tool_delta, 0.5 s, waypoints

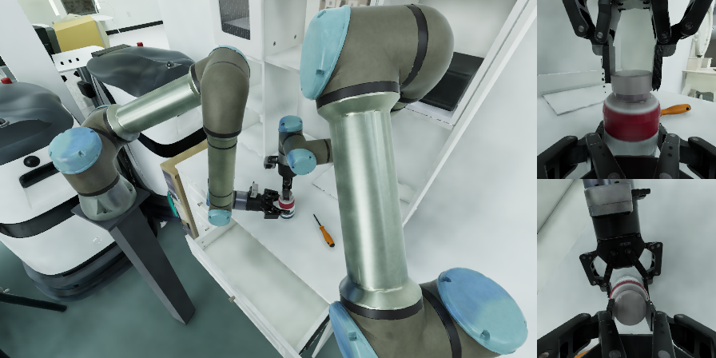R 73 740 682, 1 100 0, 15 0 99, 43. L 77 816 681, 98 21 2, 3 0 -100, 64. Camera 870, 0 70 72, 100 0 0

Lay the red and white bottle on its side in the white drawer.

R500501505500500500459 L500500500500500500460
